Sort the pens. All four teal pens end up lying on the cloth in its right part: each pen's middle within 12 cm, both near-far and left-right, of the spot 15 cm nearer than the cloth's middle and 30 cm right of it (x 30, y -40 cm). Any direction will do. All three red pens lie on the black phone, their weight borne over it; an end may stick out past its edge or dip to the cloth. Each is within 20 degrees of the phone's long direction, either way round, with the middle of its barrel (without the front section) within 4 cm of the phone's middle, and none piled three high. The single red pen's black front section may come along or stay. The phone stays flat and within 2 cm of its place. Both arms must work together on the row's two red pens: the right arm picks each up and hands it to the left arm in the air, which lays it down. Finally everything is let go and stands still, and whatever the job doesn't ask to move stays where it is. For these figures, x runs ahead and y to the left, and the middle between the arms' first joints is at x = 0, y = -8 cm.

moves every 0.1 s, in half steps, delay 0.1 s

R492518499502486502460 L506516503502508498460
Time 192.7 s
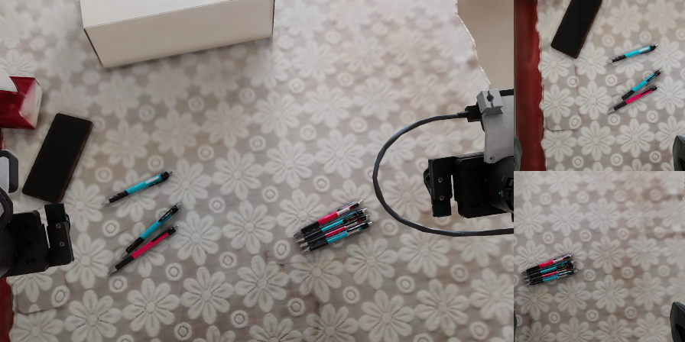C571 R565658307491589544599502516098 L429659289493589545599500515098

R482536498502472502460 L511532506504516499460
R472552496503458505460 L521548509506524497460
R468548500507448507460 L526550514513530496464
R464544501511444508470 L528546520517534496473
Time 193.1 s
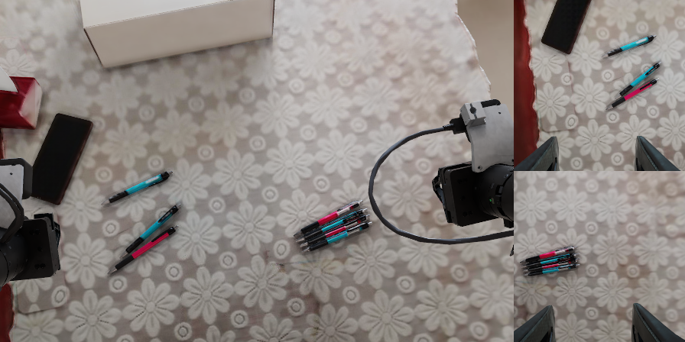C571 R563666306485591539596504527040 L431666288497590543600499509041

R461542503513440508489 L527544522519536496490
R459544503515440510500 L527544526521536497500
R459544503515440510500 L527544526521536497500
R460544501515440510500 L527544526521538495500
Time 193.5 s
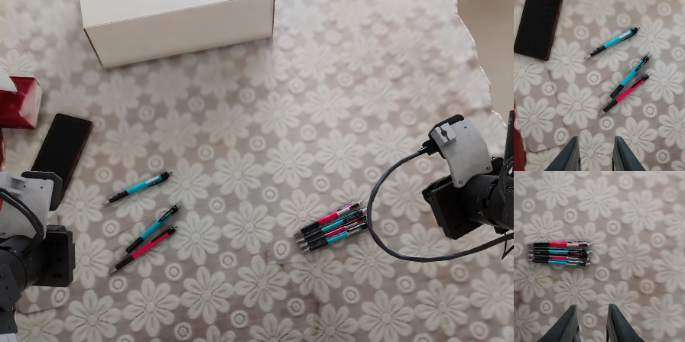C571 R559676306473590535586506551020 L435676289506589546600497493023

R458542500515438510500 L527542526521538495500
R458544500513438512500 L527544526521538495500
R460548501511440512500 L531544524521538495500
R460554499508440513500 L531542524521538495500
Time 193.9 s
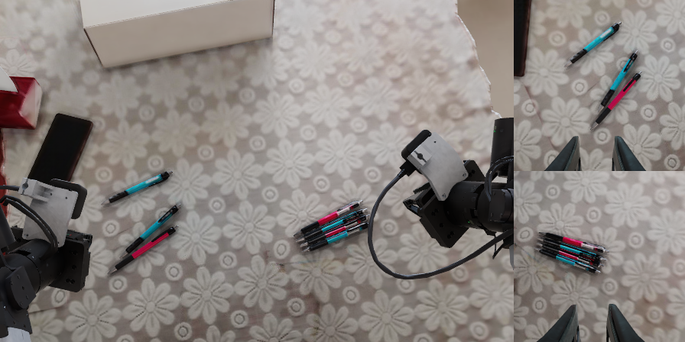C571 R554685305462588529568506573020 L438687291516586548597495477023

R458556496508440513500 L529542524521538495500
R458554494508440513500 L529544524521538495500
R457554492508440513500 L529550522519538493500
R457552492506440513500 L529554522517538492500
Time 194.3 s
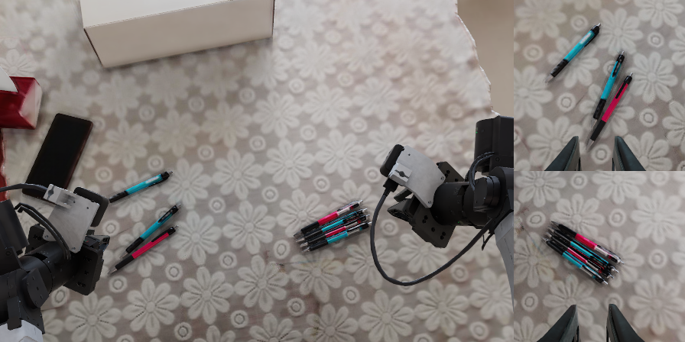C571 R550695305453586519547506588020 L442695293526583549592495460023

R453554488506438515500 L531554522517538492500
R453554488504438515500 L531552522519538493500
R454556484504440515500 L534552521519538493500
R454554482504440515500 L534550519519540493500
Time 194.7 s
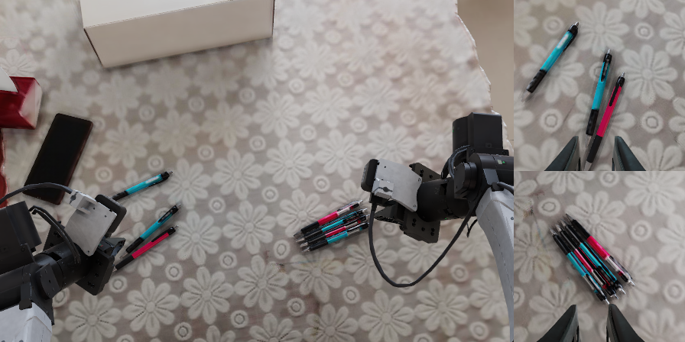C571 R546705306447584507520505598020 L445706295536580548584495446023

R456554480504440515500 L534550517519540491500
R460554480502442514500 L534552515517540490500
R463554479500442514500 L535552511517538490500
R470534480500458514500 L529532508515530492500
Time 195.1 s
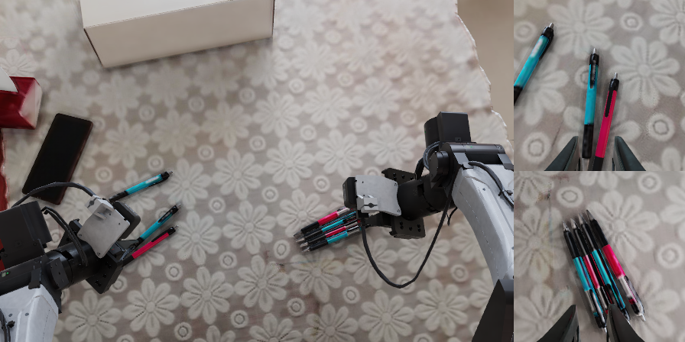C571 R541715305445583493492503600020 L448716296545577544574496433023

R474526482500462514500 L525528505515528492500
R476520485502466512500 L525526505513526492500
R474524484498466512500 L526532500510526489500
R478516487496474512500 L525526495508520489500
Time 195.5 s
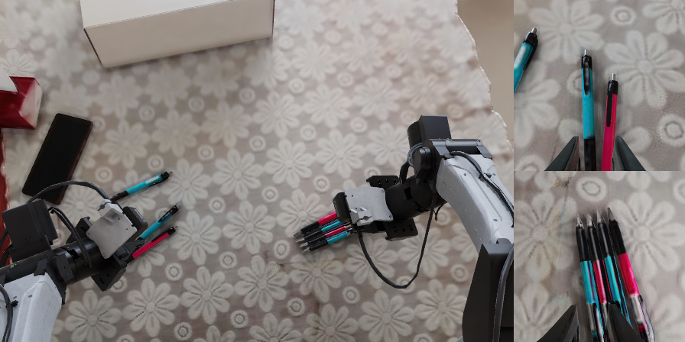C571 R539722303445582484473501596020 L450722298551575543565499424023

R484510488497482510500 L523516493505514491500
R487506488497488510500 L521512493505510491500
R487508488495490507500 L519512493503506490500
R486512484493492507500 L519516491501506490500
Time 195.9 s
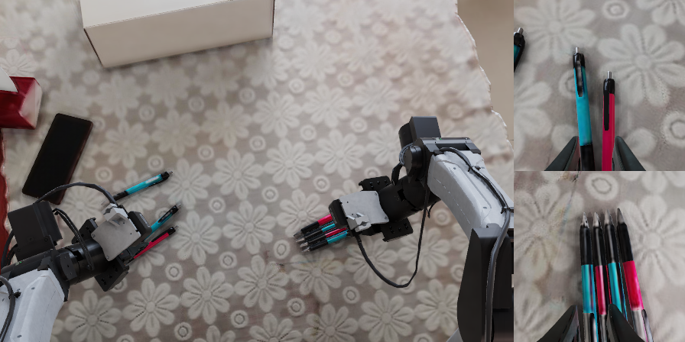C571 R538725303446582481465498593020 L451725298553574542561501421023

R487514480491494507500 L519516491499506490500
R487514478489494507500 L519514491499506490500
R487512474487494506500 L519510491499504490500
R488508472487496506500 L519506491499504490500
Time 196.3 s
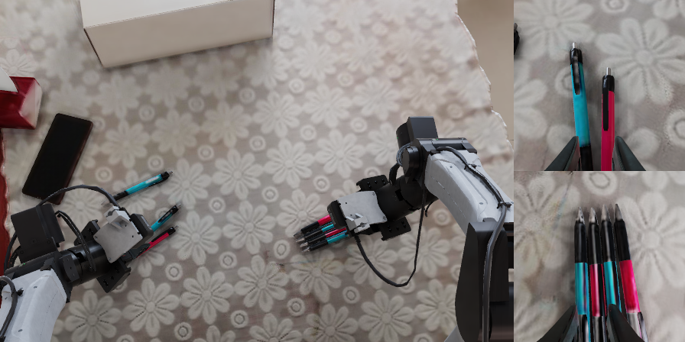C571 R537727304446582481462496593020 L451727298553574542561502421023

R490502472487496506500 L519504491499504490500
R490500472487498506500 L517502492497504490500
R489498474487498506500 L517502490497504490500
R490498472487498506500 L519502491497504490500
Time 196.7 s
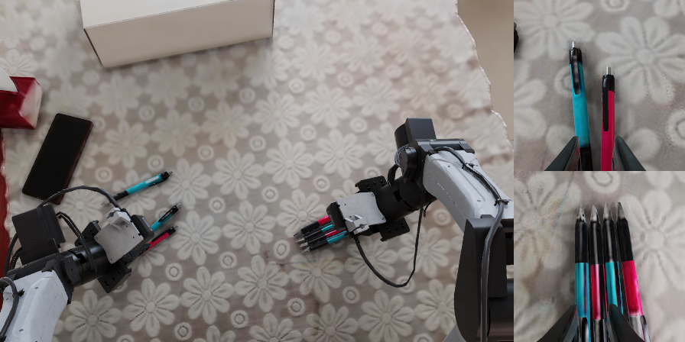C571 R537728304446582481461496592020 L451727298553573543561502421023

R489498474487498504500 L517502490497504490500
R491498477487500504500 L513502492497502494500
R494496485492500503500 L507500495
R499498492494500501500 L503500496
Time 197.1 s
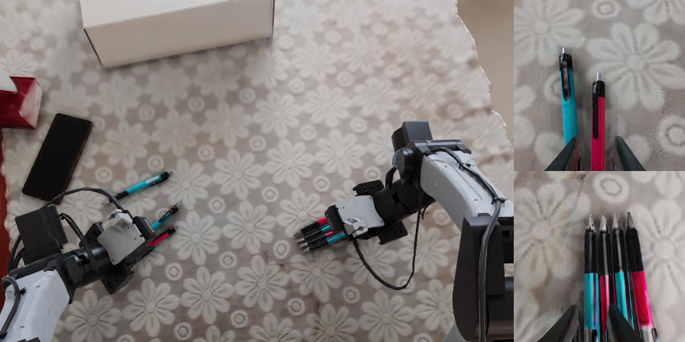C571 R536728301444580477461499592020 L453728297556571541560500420023

R501498496
hold
hold
R501498504
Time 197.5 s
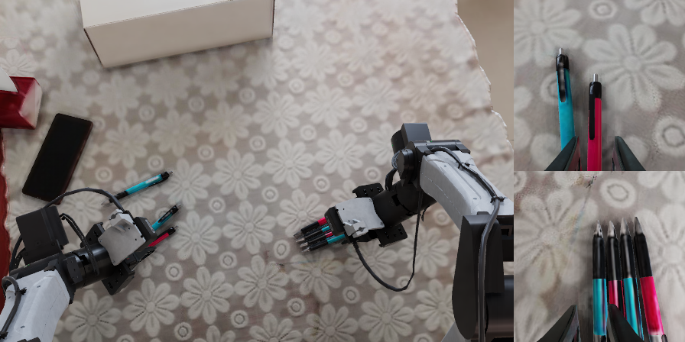C571 R536728300444579475461501592020 L453728297557571541559499420023

R501500504
R501500504
R501500504
R501500504
R501500504
R501500504
R501502506 L498502502
R501504510504500501500
R501508506502500500500 L498508500498500500500
R499514504500500500500 L501514496494500499500
R500518502496500499500 L501520494492500497500
R500522500494500499500 L501524492490500497500
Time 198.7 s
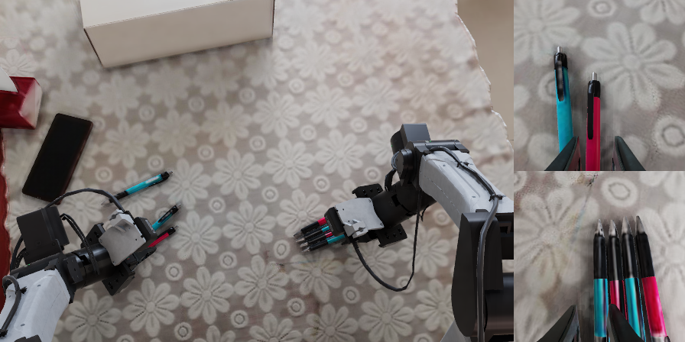C571 R536729300444579474460502592020 L453729297557572540559497420023

R494520499 L501520496494500497500
R488514500 L498516500
R488510500 L497508504
R486508496 L497506504
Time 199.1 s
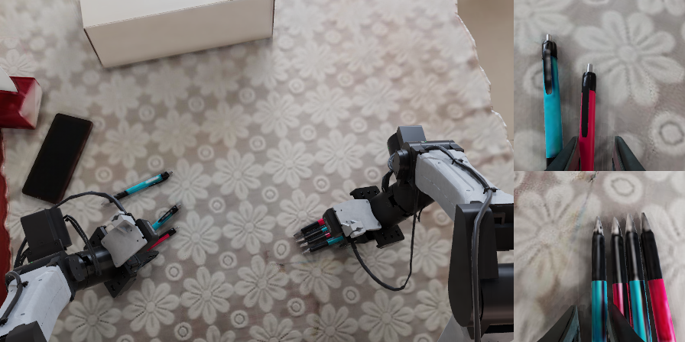C571 R535731299444578472460504591020 L454731295558572537559493420023

R485508492 L497504504
R483508490 L497502504
R482506487 L499502504
R483502490 L499502504
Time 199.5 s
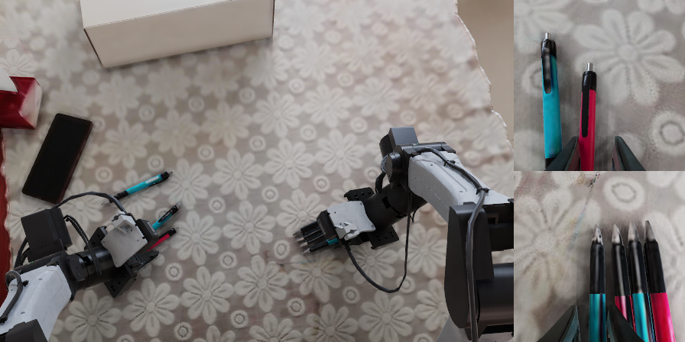C571 R533732299445578471459505591020 L454732295558572537559493420023

R489500494
R492496497
R494496499
R494496499
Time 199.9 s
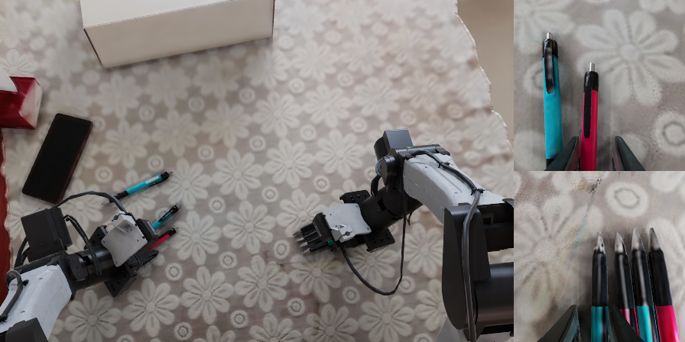C571 R532733298445578470459506591020 L454732296558572537559494420023

R496496499
R496496499
R496496499
R498496500
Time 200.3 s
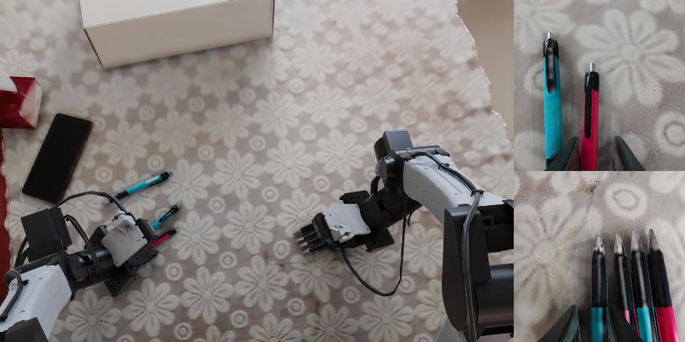C571 R531733298445578471460505591020 L454732296558572537559494420023

hold
hold
hold
hold
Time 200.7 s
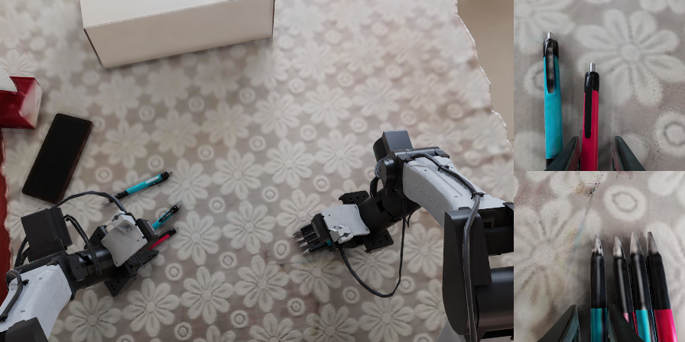C571 R531732298445578472460505592020 L454732296558572537559494420023

hold
R500500500500502500480 L500500500500500500477
R500500500500502500480 L500500500500500500477
R500500500500500500493 L500500500500500500491
R500500500500500500493 L500500500500500500491
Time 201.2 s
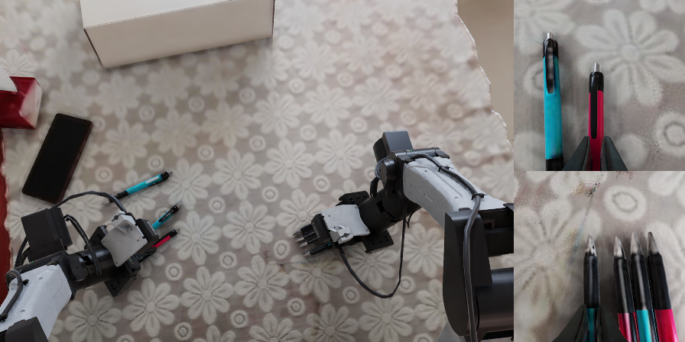C571 R531732297444578472460505592008 L454732296558572537559494420009

R500500500500500502493 L500500500500500500491
R500470500 L500470500
R500442500 L500442500
R507432505500504500493 L486426514502496502491
R516436514500508500493 L472418528504490503492
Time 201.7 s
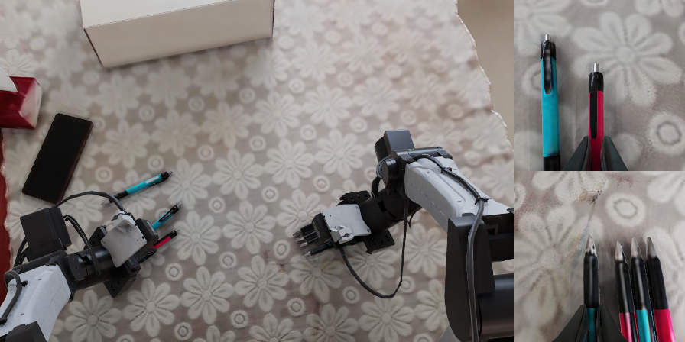C571 R531729297444578473460504592008 L454729296559572537559493420009

R530452520498518500493 L454436540502482502491
R541466524494528499493 L441454545498476502492
R547474529496534499493 L435468548496472501492
R547476537498534500493 L430480553496470501492
